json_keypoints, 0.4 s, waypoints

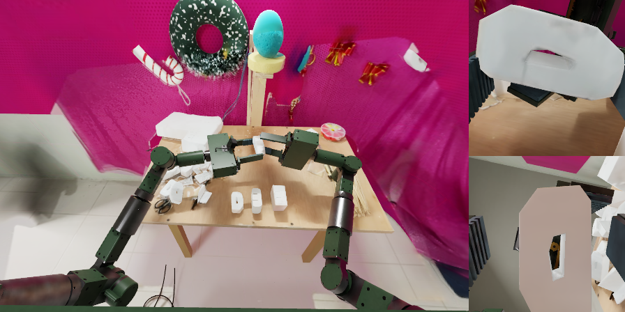R 631 -85 167, 23 97 9, 22 4 -98, 66. L 622 -62 149, 21 -98 1, -98 -21 0, 69. Base. Head 0 46. Camera 142 2 608, 70 1 -72, 1 -100 0
{"right": {"points": [603.5, -201.6, 156.2, 621.4, -87.1, 209.0, 640.0, -83.5, 125.4]}, "left": {"points": [596.9, 55.2, 148.1, 579.0, -71.4, 149.1, 665.5, -52.7, 149.4]}, "base": [0.0, 0.0, 0.000], "head": [0.000, 0.799]}

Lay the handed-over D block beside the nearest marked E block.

{"right": {"points": [601.8, -195.0, 156.4, 618.9, -80.3, 209.2, 637.9, -76.7, 125.4]}, "left": {"points": [596.8, 55.3, 148.9, 580.9, -71.0, 148.5, 663.4, -53.1, 149.3]}}
